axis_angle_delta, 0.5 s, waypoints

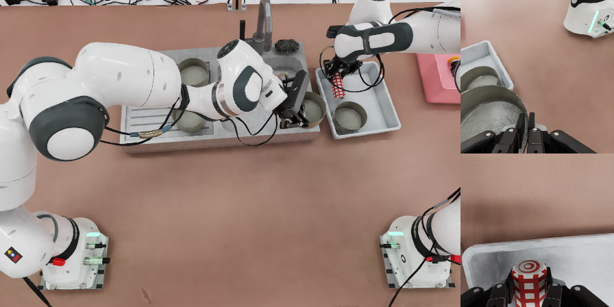R 588 -359 46, -8 1 -100, 8 -100 -2, 38. L 337 -190 174, -22 -67 -71, -93 37 -6, 9. Camera -99 33 1037, 36 1 -93, 0 -100 -1

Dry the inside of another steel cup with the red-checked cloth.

right position: 0.1 0.0 -2.6; rotation: -0.67 0.52 0.54 1.9; gripper: 0.0
left rotation: 0.11 0.37 -0.92 0.5; gripper: 0.1
